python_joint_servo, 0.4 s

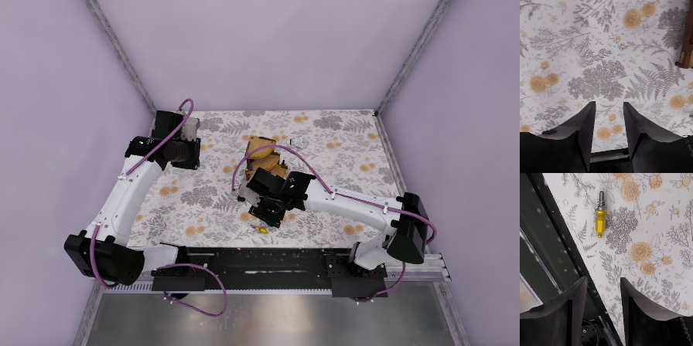R joints 64 90 75 -55 -5 -5, 132 -9 140, 8 35 -93, 94 -34 -4, 35. L joints -11 75 76 -57 -1 0, 298 252 221, 56 -10 -82, -18 -98 0, 29. Camera -121 10 858, 51 2 -86, 1 -100 -2
right.servo_j([1.110, 1.567, 1.310, -0.952, -0.088, -0.088])
right.gripper.move(0.035)
left.servo_j([-0.189, 1.303, 1.331, -0.992, -0.010, 0.000])
left.gripper.move(0.029)

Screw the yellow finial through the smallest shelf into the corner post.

right.servo_j([1.182, 1.648, 1.168, -0.722, -0.008, 0.026])
right.gripper.move(0.036)
left.gripper.move(0.030)
